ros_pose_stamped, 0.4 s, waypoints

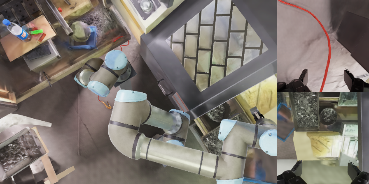R 375 -341 758, 46 1 -89, 1 100 2, 88. L -109 570 -404, 41 49 -77, -34 87 37, 72. Camera -91 -95 1730, 9 14 -99, 85 -53 0
right_pose: {position: {x: 0.3745, y: -0.3415, z: 0.7585}, orientation: {x: 0.007, y: 0.971, z: 0.009, w: 0.237}}
right_gripper: {position: 0.0876}
left_pose: {position: {x: -0.1090, y: 0.5695, z: -0.4040}, orientation: {x: -0.119, y: 0.933, z: 0.230, w: 0.250}}
left_gripper: {position: 0.0720}

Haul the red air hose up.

left_pose: {position: {x: -0.0953, y: 0.5870, z: -0.4350}, orientation: {x: -0.015, y: 0.955, z: 0.216, w: 0.202}}
left_gripper: {position: 0.0682}
